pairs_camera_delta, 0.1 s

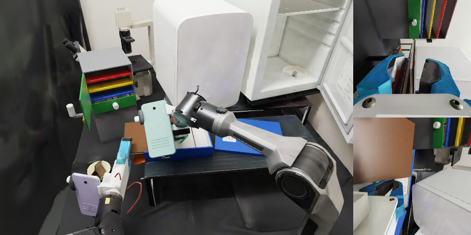R -3 37 855, -18 15 97, -20 -97 11, 0. L -156 94 802, -6 -57 82, -1 -82 -57, 37. Camera 744, -1 -79 -61

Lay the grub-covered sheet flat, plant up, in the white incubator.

R: position x=+0 y=+0 z=+0 | L: grip=-5
